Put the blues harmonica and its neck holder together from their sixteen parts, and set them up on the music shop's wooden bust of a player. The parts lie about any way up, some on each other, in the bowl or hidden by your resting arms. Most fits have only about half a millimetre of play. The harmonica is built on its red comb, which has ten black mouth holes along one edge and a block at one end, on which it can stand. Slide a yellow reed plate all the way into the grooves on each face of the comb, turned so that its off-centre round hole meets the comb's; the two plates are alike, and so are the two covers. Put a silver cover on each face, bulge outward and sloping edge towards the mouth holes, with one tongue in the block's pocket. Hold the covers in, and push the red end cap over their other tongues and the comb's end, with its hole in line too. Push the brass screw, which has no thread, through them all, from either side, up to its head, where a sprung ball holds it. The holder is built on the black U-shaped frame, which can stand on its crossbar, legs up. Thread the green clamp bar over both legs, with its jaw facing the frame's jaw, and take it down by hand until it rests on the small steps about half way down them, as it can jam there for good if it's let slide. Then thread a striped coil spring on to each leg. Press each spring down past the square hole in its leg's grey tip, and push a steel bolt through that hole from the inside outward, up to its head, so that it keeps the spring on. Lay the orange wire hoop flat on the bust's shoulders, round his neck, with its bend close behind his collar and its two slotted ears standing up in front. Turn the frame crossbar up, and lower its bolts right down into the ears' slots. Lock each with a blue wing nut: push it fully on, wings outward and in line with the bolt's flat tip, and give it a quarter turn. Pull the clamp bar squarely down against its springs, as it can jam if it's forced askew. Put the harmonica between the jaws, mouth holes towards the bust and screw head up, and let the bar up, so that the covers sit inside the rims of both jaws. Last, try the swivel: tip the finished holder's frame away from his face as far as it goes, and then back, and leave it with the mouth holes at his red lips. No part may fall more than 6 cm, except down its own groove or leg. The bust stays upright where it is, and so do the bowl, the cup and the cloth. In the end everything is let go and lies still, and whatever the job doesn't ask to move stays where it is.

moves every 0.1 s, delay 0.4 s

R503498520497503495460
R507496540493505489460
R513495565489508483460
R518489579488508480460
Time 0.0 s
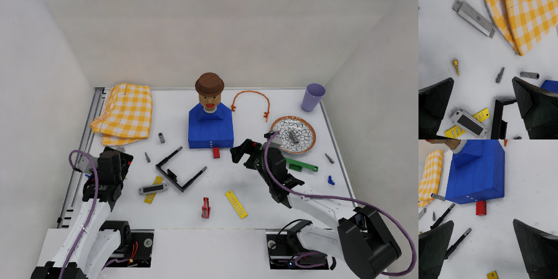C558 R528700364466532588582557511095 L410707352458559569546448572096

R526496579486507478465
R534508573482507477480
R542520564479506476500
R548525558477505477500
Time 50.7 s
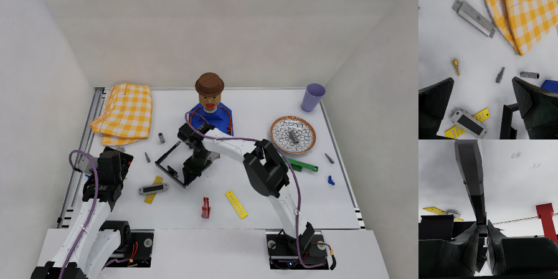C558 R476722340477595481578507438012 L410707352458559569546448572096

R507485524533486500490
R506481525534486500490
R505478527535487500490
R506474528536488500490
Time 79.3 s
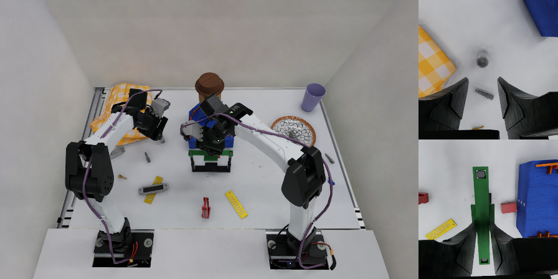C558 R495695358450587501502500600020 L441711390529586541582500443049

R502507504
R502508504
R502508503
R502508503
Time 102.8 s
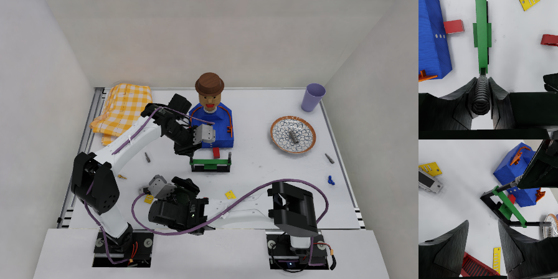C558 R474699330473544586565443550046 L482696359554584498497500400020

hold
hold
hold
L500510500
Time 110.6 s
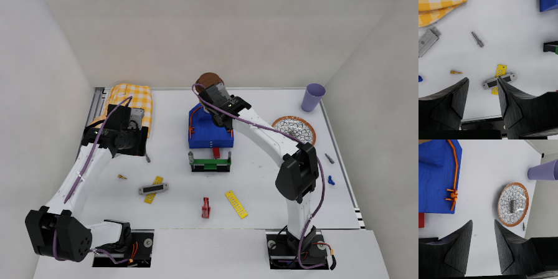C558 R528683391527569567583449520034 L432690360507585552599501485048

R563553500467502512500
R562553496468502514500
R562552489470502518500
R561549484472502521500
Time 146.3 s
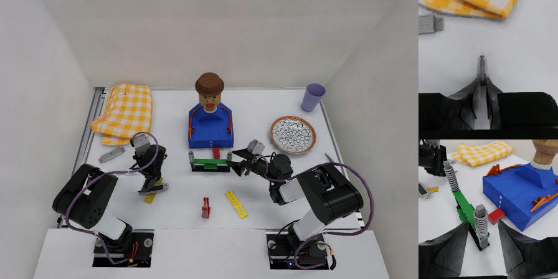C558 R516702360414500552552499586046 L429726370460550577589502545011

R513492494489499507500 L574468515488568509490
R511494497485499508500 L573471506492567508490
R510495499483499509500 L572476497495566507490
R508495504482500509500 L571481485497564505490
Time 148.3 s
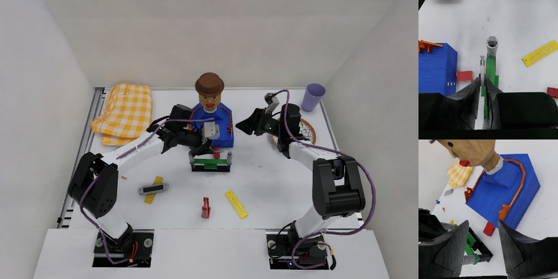C558 R526690392424525560559566547046 L502697362585552504503502400011

R496533430429520492500 L504497489498505496490
R498526435441517492500 L503496493499504497490
R499518445451515492500 L502497496499502498490
R499512454460513492500 L500498498
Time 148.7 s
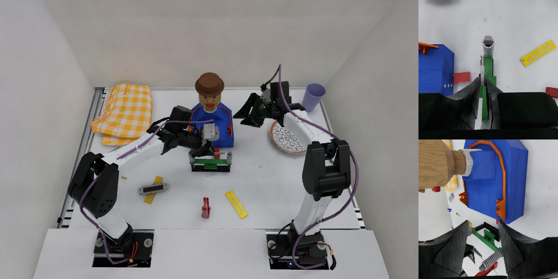C558 R525694395434561545564576490046 L502698360586551501501501400011

R498509460466511493500
R498507463469510492500
R498506465471509492500
R499505467473508492500
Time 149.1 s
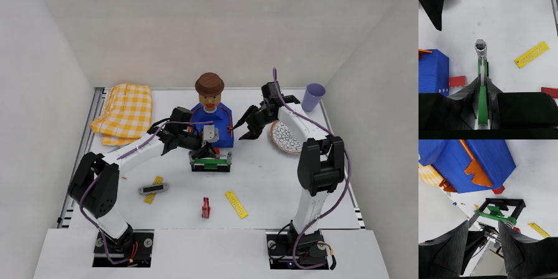C558 R523699381442579518561557445046 L503698358588548497496500400011

R500504468474508492500
R500504469475507492500
R500503470476507492500
R500503470477506492500
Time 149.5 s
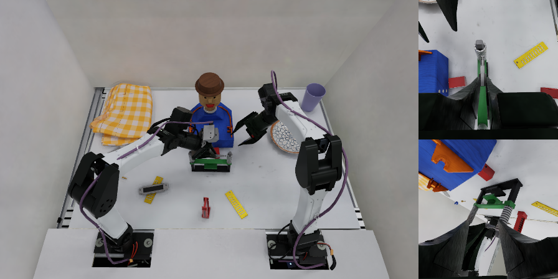C558 R522698374446584505556541428046 L503697358588548496496499400011

R500503470478506491500
R500503471478505491500
R500504471478505491500
R498510472481504492500
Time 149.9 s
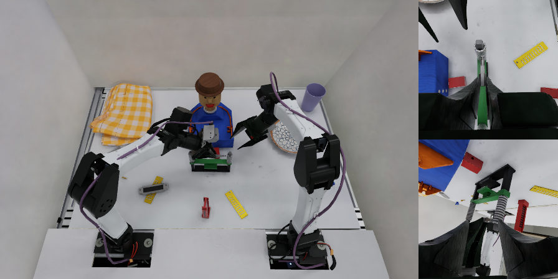C558 R522697369448586495552526419046 L503698358588548496496499400011

R496515474484503493500
R497514477487502494500
R499514479488501494500
R501512481489500495500
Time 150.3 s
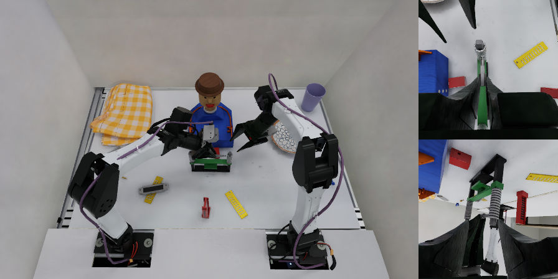C558 R521696366451586487548514413046 L503698358588548496496499400012

R502510483490500495500
R502510483491499495500
R502510483491499495500
R502510484491499496500
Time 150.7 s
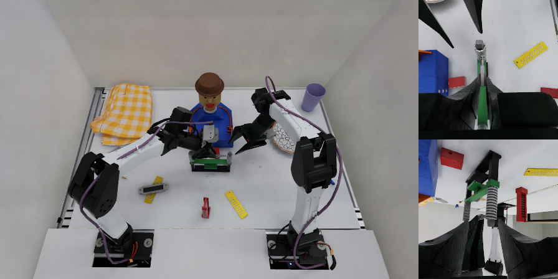C558 R520697364452586484546509412046 L503698358588548496496499400012

R502508486492500497500
R502505492495500498500
R502501496
hold
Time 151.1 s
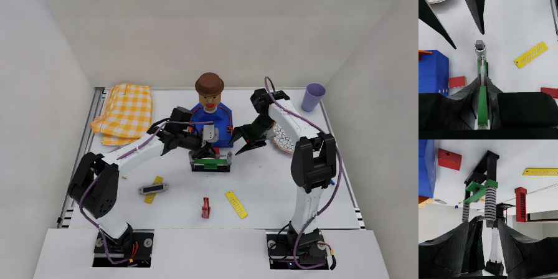C558 R520698362454587482546506412046 L503697358588548497496500400012

hold
hold
hold
hold
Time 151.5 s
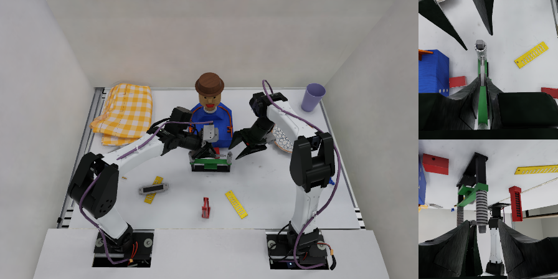C558 R520700359456587476547500411046 L503697358588548497497500400012

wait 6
R500501503501500501487
R501503505501501501487
R498505504501501501490
R497507502
R496509501
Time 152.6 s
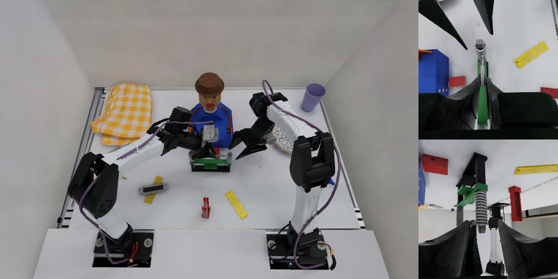C558 R520700359456587476547499411045 L503697358588548497497499400012

R495510500
R494508501
R493508501
R493508501
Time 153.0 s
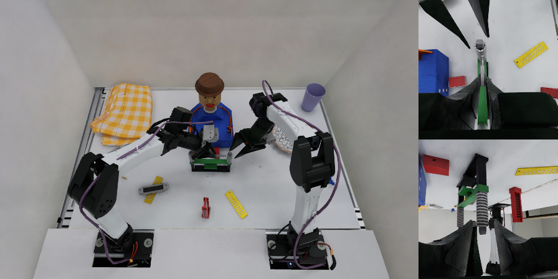C558 R520701359456587477547500411034 L503697358588548497497499400012

R493508500
R493508500
R493507500
R494507501
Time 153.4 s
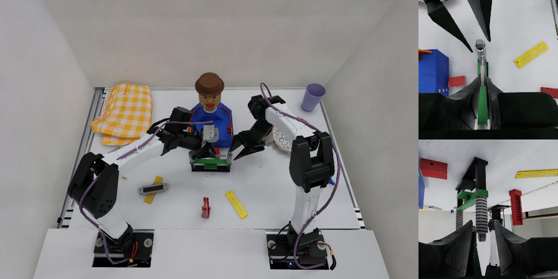C558 R520704359456587477547500412034 L503697358588548497497499400012

R494507501
R495505501
R495503501
R496501502
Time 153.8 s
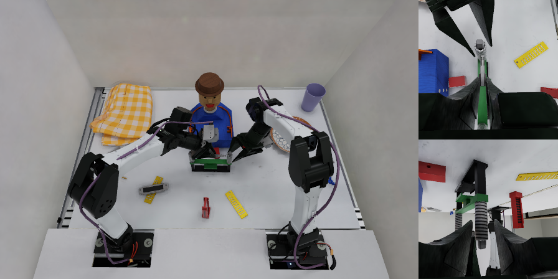C558 R518706358456587476547500412034 L503697358588548497497499400012

R497500502
R497500501
R497500501
R498500501
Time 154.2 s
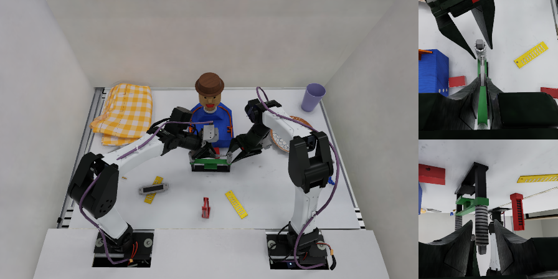C558 R518708358456587477547500412034 L503697358588548497497499400012

R498499500
hold
hold
hold
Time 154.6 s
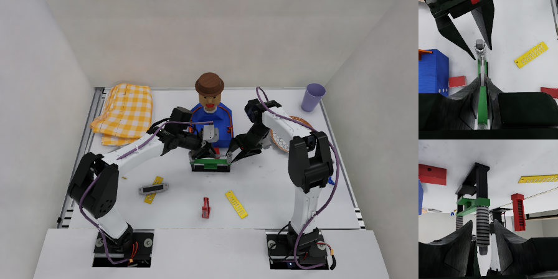C558 R517708358456587477546500411034 L503697358588548497497499400012

hold
hold
hold
R500499500501499500466
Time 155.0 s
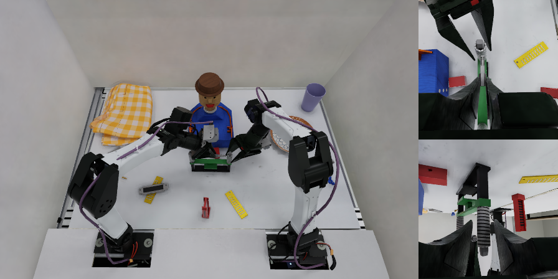C558 R517708358456587478546500411034 L503697358588548497497499400012

R500499500501499500466
R500499500501499500479
R500500500501499500480
R500499500501499500480
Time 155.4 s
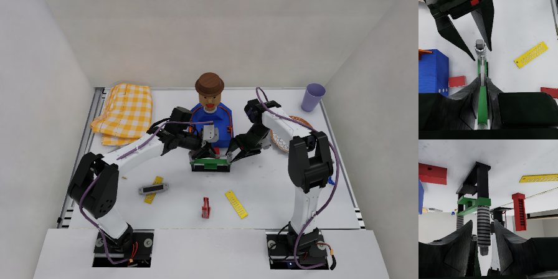C558 R517708358455586477546500411028 L503697358588548497497499400012

R500499500501499500480
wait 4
R502504501501500499490
R503509502501500498490
R503509502
R504512502501500497490
R505514502501500496490
R506516502501500495490
R506517503501500495490
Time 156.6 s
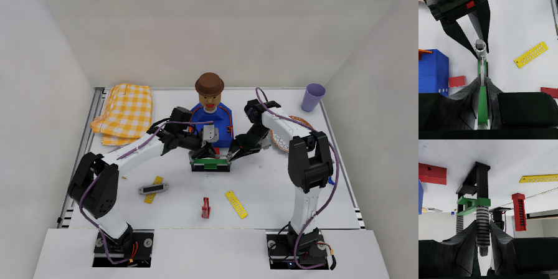C558 R517708358455586477546501411020 L503697358588548497497499400012

R507519503501500495490
R508520503501500494490
R508520503501500494490
R508520503501500494490
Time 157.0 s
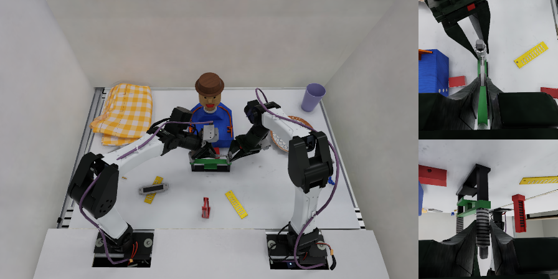C558 R517709358455587478546501411020 L503697358588548497497499400012

R508520503501500494490
R508520503501500494490
R508519503500500494490
R508519503500500493490
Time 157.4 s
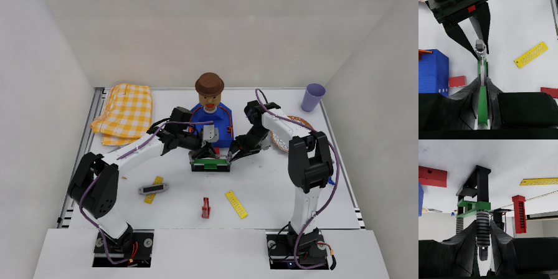C558 R517709358455587478546502411020 L503697358588548497497499400012

R508519503500500493490
R508519503500500494490
R508519503500500494490
R507521503500500494490
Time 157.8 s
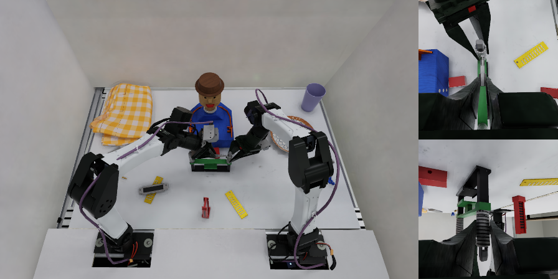C558 R517710358455587478546502411020 L503697358588548497497499400012

R507523503500500494490
R507525503500500494490
R508527503500500494490
R508527503500500494490
R508526503500500493490
R508526503500500493490
R508526503500500493490
R507525503500500493490
R508525503500500493490
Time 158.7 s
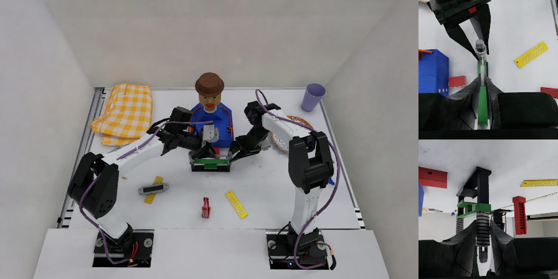C558 R517710358454586479546502411020 L503697358588548497497499400012

R508525503500500493490
R507525503500500493490
R508526503500500493490
R508528503500500493490
R508528503500500493490
R508527503500500493490
R508527503499500493490
R508527503499500493490
R507527503499500493490
R508527503499500493490
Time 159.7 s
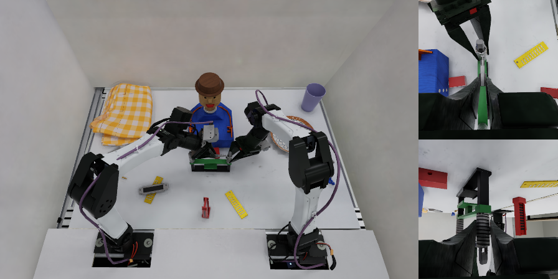C558 R517711358454586479546503411020 L503697358588548497497499400012

R508526503499500493490
R508526503499500493490
R508526503499500493490 L503498501501500498490
R508526503499500493490 L506496503503499496490
R508526503499500493490 L506496503503499496490
R508526503499500493490 L505495503502499497490
R508526503499500493490 L505493503503500497490
R508526503499500493490 L505493502503500497490
R508526503499500493490 L504493502503500498490
R508526503499500493490 L504494501502500498490
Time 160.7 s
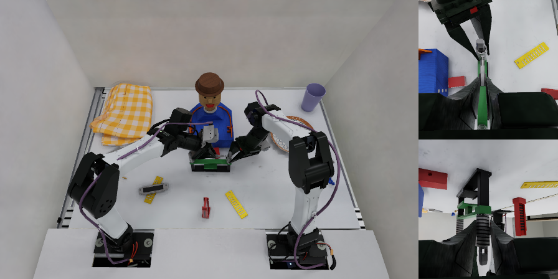C558 R517711358454586479546503411020 L503698358588547497498499400012

R508526503499500493490 L503495500
R508525503499500493490 L503495500
R508525503499500493490 L501496500
R508525503499500493490 L500498500
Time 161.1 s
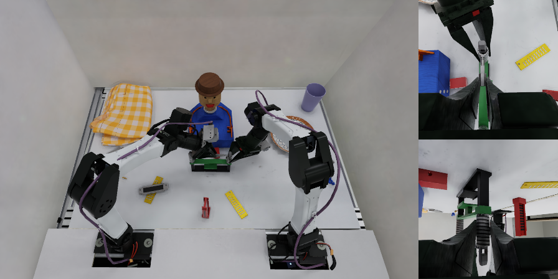C558 R517711358454586479546503411020 L504698359589546498498500400012

R508525503499500493490
R508525503499500493490
R508525503499500493490
R508525503499500493490
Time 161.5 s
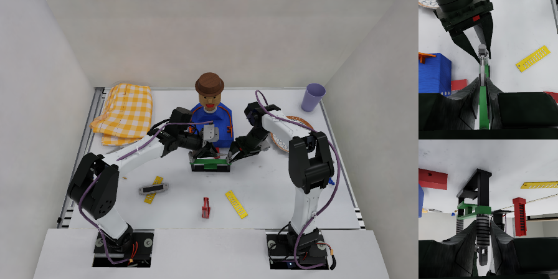C558 R517711358454586479546503411020 L505696359589545499498501400012

R508525503499500493490 L500501500
R508525503499500493490 L501501499
R508525503499500493490 L502501499
R508525503499500493490 L503501500
R508525503499500493490 L504500500
R508525503499500493490 L504500501
R508525503499500493490 L507501502
R508525503499500493490 L509500503
R508525503499500493490 L509501504
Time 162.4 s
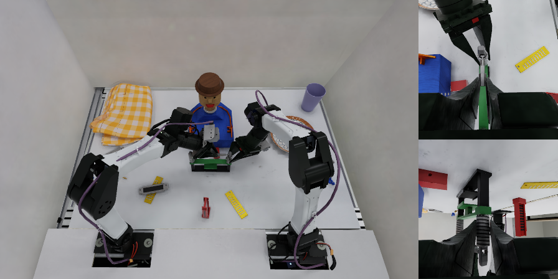C558 R517711358454586479546503411020 L505696358589545498497501400012

R508525503499500493490 L512500504
R508525503499500493490 L515500504
R508525503499500493490 L516499504
R507524503499500493490 L500500500500500500490
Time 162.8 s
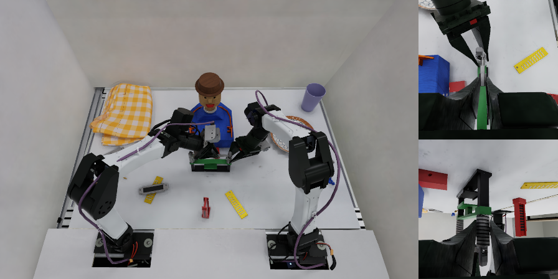C558 R517711358454586479546503411020 L506696358589545498498500400012

R507524503499500493490 L500500500
R507524503499500493490
R507524503499500493490
R507524503499500493490 L498500500
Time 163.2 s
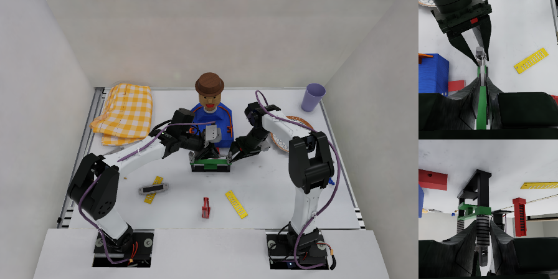C558 R517711358454586479546503411020 L506697357589546499500499400012

R507524503499500493490 L495500501500500500490
R507524503499500493490 L493500501
R507524503499500493490 L494500501
R508524503499500493490 L496500500
R508524503499500493490 L496500500
R508524503499500493490 L496501500
R508524503499500493490 L496501500
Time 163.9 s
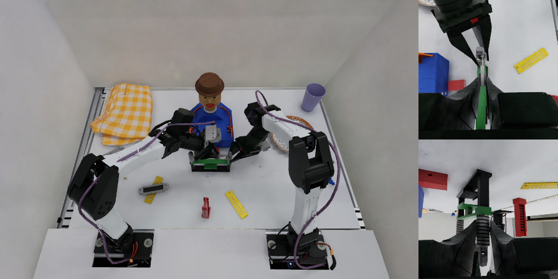C558 R517711358454586480546503411020 L506697357589547500500499400012

R508524503499500493490 L496501500
R508524503499500493490 L496500499
R508524503499500493490 L497500498
R508524503499500493490 L499500497
R508524503499500493490 L500500498
R508524503499500493490
R508524503499500493490
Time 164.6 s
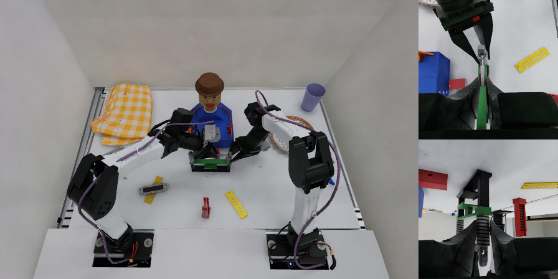C558 R517711358454586480546503411020 L505697358589546500500500400012

R508524503499500493490
R508524503499500493490
R508524503499500493490
R508524503499500493490 L500498503
